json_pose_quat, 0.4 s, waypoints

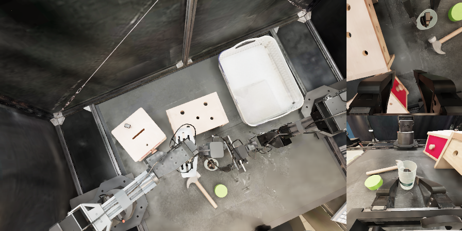R -6 69 37, -2 97 -25, 100 2 0, 46. L 81 159 179, -1 -9 -100, -96 30 -2, 31. Camera 77 207 1058, 15 -7 -99, -40 -92 0
{"right": {"position": [-0.006, 0.069, 0.037], "rotation": [0.438, -0.554, -0.564, -0.428], "gripper": 0.046}, "left": {"position": [0.081, 0.159, 0.179], "rotation": [0.031, 0.593, -0.804, 0.035], "gripper": 0.031}}

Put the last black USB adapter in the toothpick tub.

{"right": {"position": [-0.006, 0.067, 0.035], "rotation": [0.433, -0.559, -0.566, -0.425], "gripper": 0.001}, "left": {"position": [0.199, 0.266, 0.177], "rotation": [0.007, 0.487, -0.873, 0.008]}}
